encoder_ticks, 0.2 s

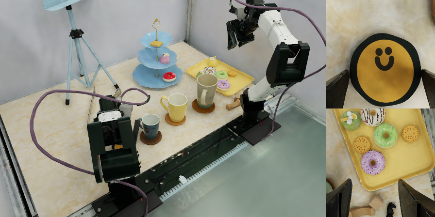R joints -31 54 66 -57 -12 -12, 228 -406 244, 68 -18 -71, -25 -97 0, 52. L joints -21 57 23 -25 14 21, 192 204 28, 39 -41 -83, -72 -69 1, 82. Camera -439 467 797, 61 -44 -66, -59 -81 0
1698,2664,2797,1398,1916,1917,52,1808,2697,2313,1767,2207,2289,82

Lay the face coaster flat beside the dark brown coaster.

1698,2664,2797,1398,1916,1917,52,1808,2704,2292,1795,2192,2278,42
